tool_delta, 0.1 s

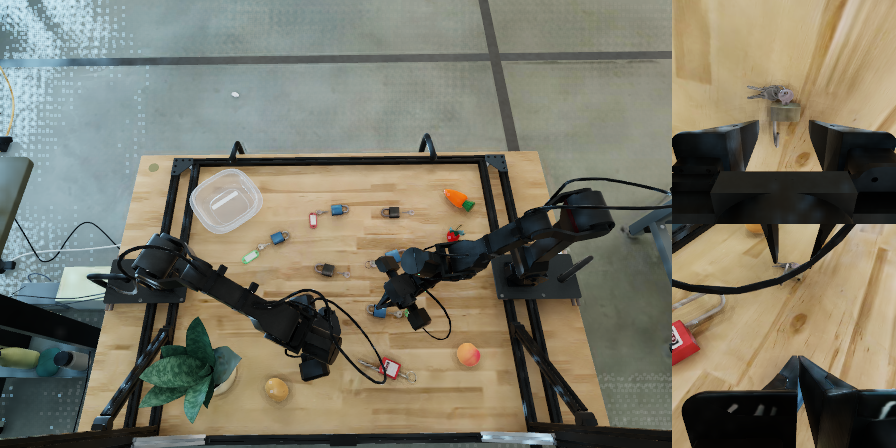R 103 977 230, -68 64 -35, -45 0 89, 0. L -54 1006 157, 26 96 7, -24 -1 97, 46. Camera 1037, -1 91 42, 100 1 0

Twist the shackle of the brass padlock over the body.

L505501516501500503495
